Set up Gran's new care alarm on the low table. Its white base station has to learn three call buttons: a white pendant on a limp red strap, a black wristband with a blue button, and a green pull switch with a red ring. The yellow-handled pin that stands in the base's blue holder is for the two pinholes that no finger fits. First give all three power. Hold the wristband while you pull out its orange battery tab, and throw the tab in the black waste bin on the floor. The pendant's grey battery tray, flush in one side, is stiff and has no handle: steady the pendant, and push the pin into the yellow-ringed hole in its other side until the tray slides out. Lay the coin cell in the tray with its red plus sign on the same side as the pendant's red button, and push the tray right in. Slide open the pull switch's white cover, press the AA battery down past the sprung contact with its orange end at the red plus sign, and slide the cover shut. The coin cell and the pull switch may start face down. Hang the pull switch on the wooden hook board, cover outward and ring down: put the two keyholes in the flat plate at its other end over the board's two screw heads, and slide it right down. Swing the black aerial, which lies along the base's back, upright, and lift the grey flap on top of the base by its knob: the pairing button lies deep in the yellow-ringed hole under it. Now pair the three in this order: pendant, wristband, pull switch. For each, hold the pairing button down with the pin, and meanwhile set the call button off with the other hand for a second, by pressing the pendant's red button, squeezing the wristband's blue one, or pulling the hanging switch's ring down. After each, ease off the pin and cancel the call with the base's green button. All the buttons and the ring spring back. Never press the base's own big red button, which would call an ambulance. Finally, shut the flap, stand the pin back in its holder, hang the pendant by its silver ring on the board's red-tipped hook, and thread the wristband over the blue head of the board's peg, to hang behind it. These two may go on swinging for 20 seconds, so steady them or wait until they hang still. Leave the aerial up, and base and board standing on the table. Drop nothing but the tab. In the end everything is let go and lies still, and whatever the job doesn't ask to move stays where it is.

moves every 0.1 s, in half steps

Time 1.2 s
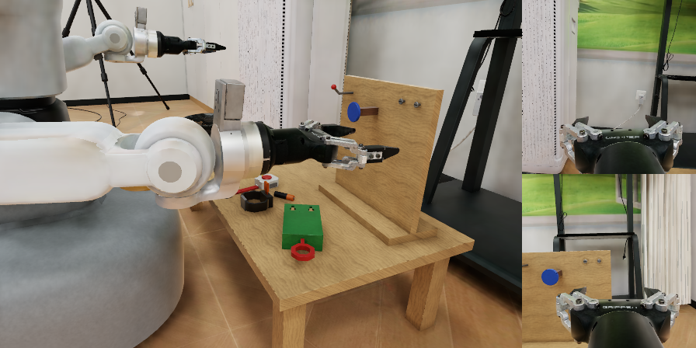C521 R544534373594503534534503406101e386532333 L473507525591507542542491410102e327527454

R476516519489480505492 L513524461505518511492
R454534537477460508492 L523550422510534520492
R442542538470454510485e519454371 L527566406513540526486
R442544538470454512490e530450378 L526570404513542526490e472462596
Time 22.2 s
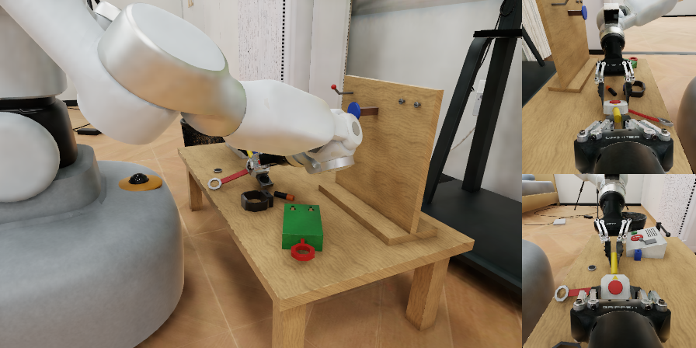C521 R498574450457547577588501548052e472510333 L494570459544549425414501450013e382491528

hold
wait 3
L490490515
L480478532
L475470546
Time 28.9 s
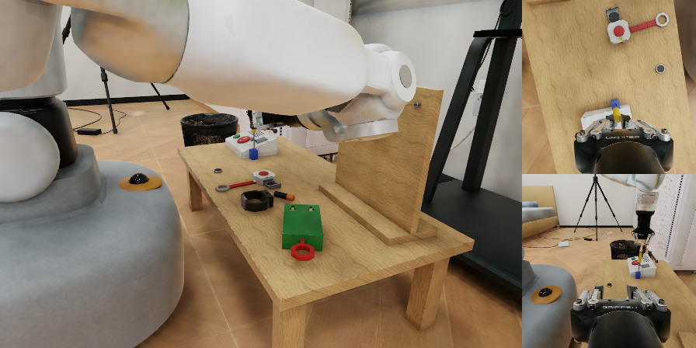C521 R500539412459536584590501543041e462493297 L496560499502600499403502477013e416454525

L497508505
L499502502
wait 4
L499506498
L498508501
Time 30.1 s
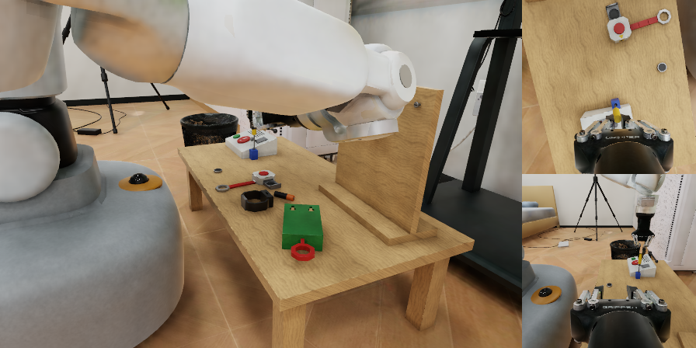C521 R500539412459536584590501543041e462493297 L496562500502600500403502477013e417453525

L498516499e507496496
L498514501e507496496
L497508503
hold
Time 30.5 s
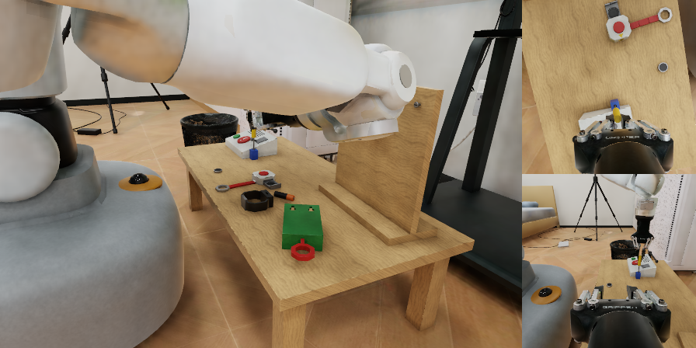C521 R500539412459536584590501543041e462493297 L495564499502600500403502477013e417453524

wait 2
L500512500
L500524500
L498528501
L498524501
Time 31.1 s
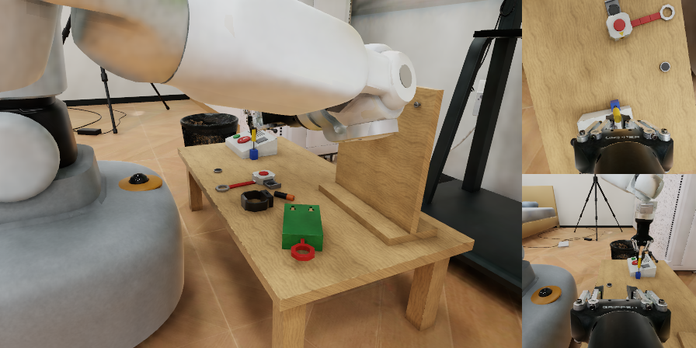C521 R500539412459536584590501543041e462493297 L495567500502600500403502477013e418454524

L500512500501500502506
L500506500
hold
hold
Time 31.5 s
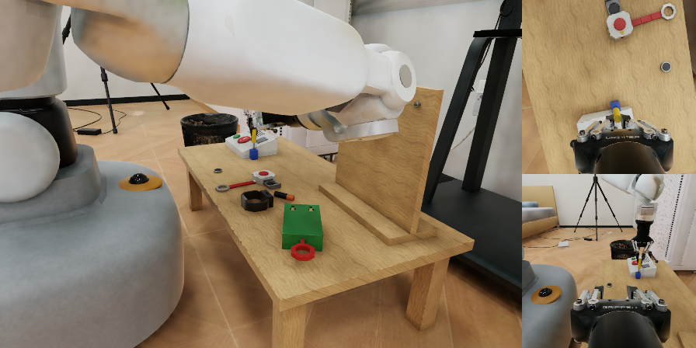C521 R500539412459536584590501543041e462493297 L496568499502600500403502477013e419455523

hold
L498504501500500500517
L498502501500500500517
L500502500500500500513
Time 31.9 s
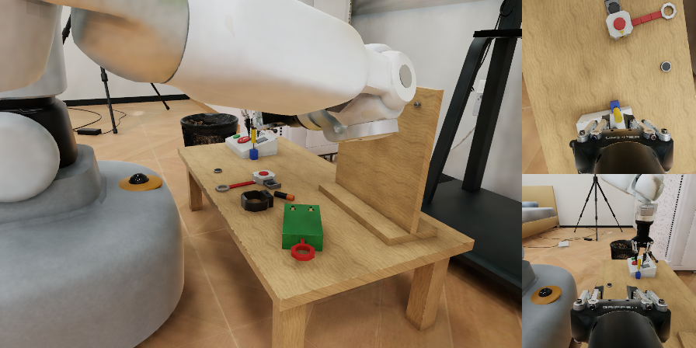C521 R500539412459536584590501543041e462493297 L496569500501600500403501477027e419455523

hold
hold
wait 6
L500462500
L500424500
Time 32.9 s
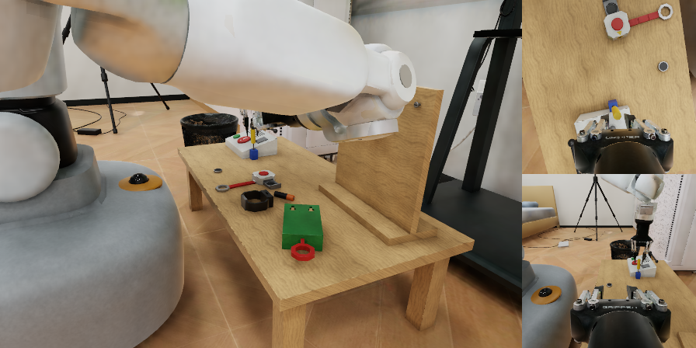C521 R500539412459536584590501543041e462493297 L495565500500600500403501477028e417454524

L489440482495504497500
L473480462488510495500
L445528440483514498509
L436550430481516499509
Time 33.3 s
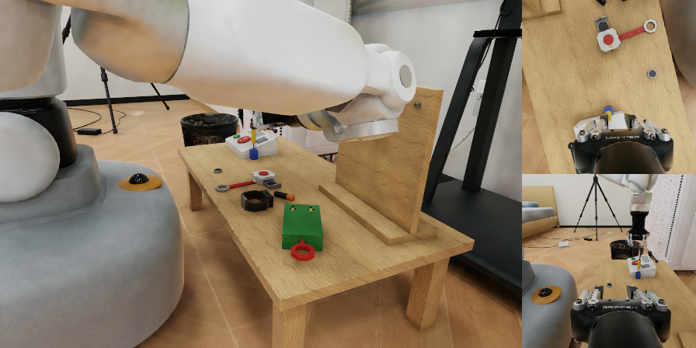C521 R500539412459536584590501543041e462493297 L490562493505600493401503483033e411452528

L421566422478516502507
L421568422478516502500
L429560428479516499500
L431560425479516499500
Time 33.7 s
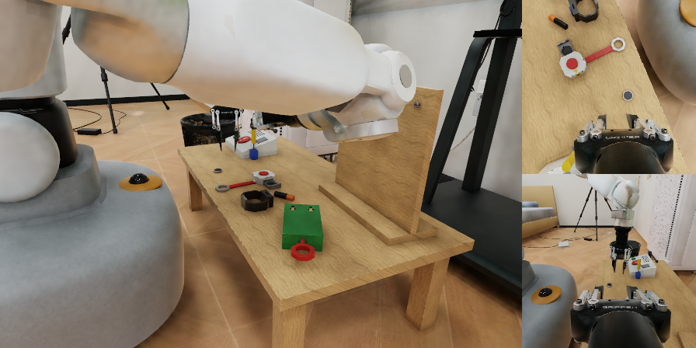C521 R500539412459536584590501543041e462493297 L476575478503597478400502494037e405460531

L455536454487510499500
L479512485
hold
L502496499
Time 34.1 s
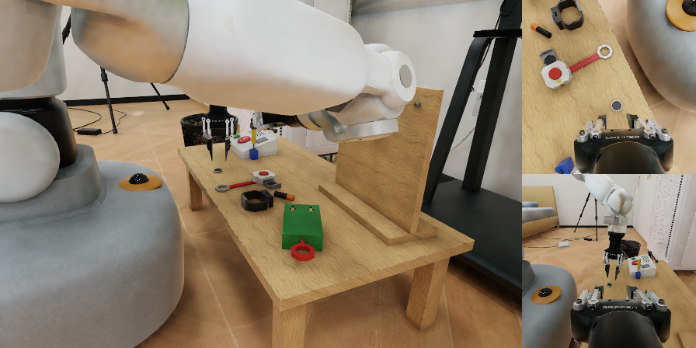C521 R500539412459536584590501543041e462493297 L472579474502597474400502497037e402462532

L502496499
L502496499
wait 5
L497516482
L495532464
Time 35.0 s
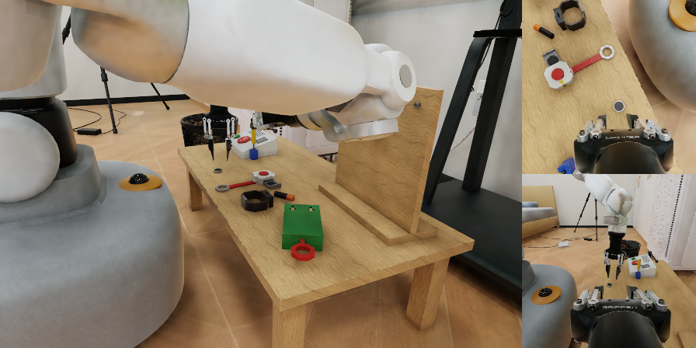C521 R500539412459536584590501543041e462493297 L473580473504597474400503497037e403463531

L490532470
L490524486
L496520499
L496520499
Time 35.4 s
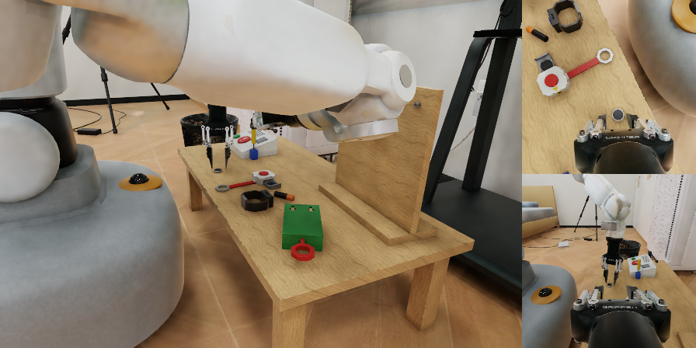C521 R500539412459536584590501543041e462493297 L472584470503596474400503497037e404465530

L496514499501500502479
L496508501501500502479
L496504501501500502485
L496504501501500502494
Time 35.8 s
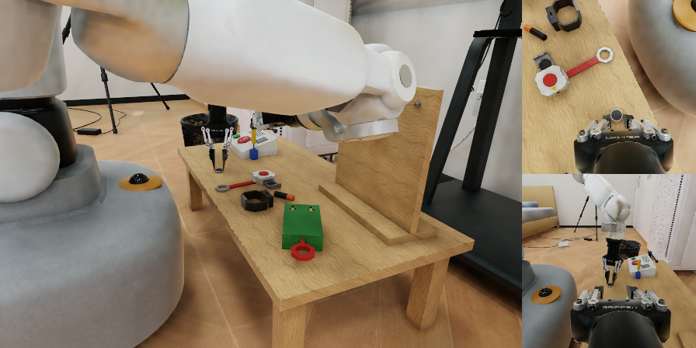C521 R500539412459536584590501543041e462493297 L472585470503597474400503497023e405466530

L496504501501500502494
L496504499501500502494
L496504499500500500504
L496504501
L496504501
L496504501
L496504499
L498504499
L498504501
L496504501
L496504499
L498504499
L498504499
L496504501
L496504501
R488480526516504512500 L498466499499498502500
R476460550529510525500 L498430499
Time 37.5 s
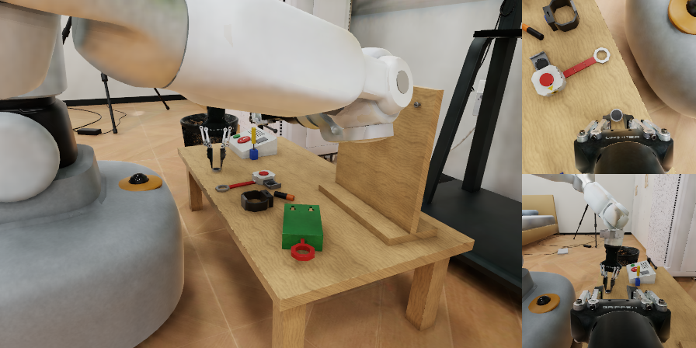C521 R499535416459527587591503542041e462495298 L470582470501597474400500497023e404465530

R470464558533512531500 L513416493482490503500
R469468556530510529500 L521424484467482507500
R472474557525508522500 L520442490458474513500
R474484557517506516500 L524450488454470514500
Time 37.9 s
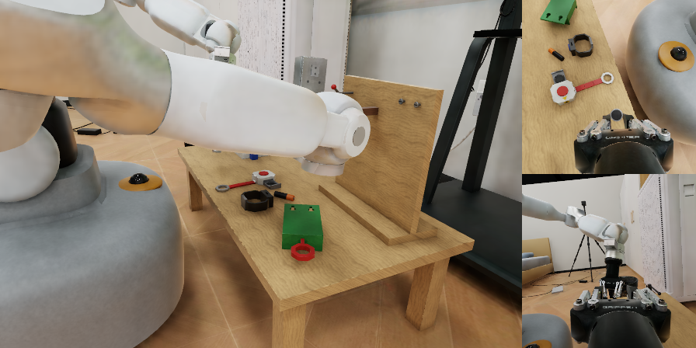C521 R493529428463502593592512537041e458503302 L472568465499587451402490485023e399464533

R474492557508502508500 L524454489452468515500
R474500557 L522454490450470515500e475542500
R474502557 L522456490452470515500e479546497
R476502556 L524456488453468517500
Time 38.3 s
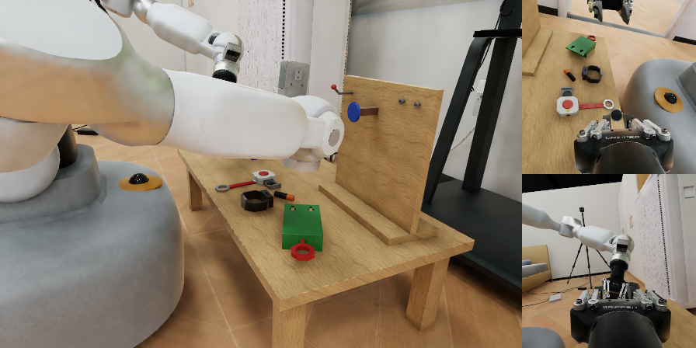C521 R489529439464499593592513536041e458507307 L475558461503564423409470472023e395471532

R484500533 L522454488451468517500
R492500510 L522456490450470515500
L518458491450470515500
L517458487451470517500
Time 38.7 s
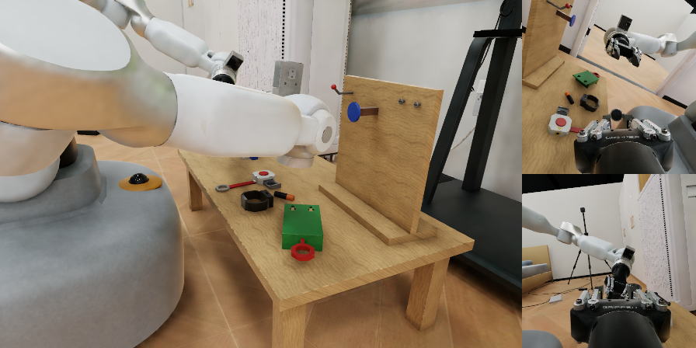C521 R487528442463499593592513537041e458509309 L479548457515534407420448469023e391479531

L517456487453470517500
L517456487453470517500
L515456486451472517500
L512458484451472517500
